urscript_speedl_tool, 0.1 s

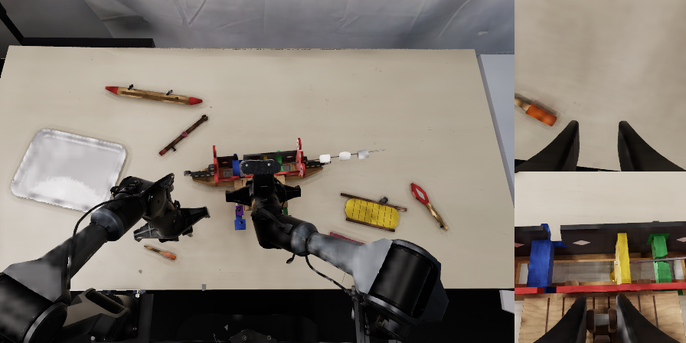R 23 841 283, -6 77 64, 100 0 9, 20. L -156 857 163, 16 98 -11, 94 -12 31, 24. Camera 933, 2 94 34, 100 -2 0

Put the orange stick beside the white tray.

speedl(in_tool([0.000, 0.000, 0.000, 0.00, 0.00, 0.00]), a=5) # right
rq_move(255) # right
speedl(in_tool([-0.026, -0.047, 0.017, 0.11, 0.09, -0.70]), a=5) # left
rq_move(189) # left
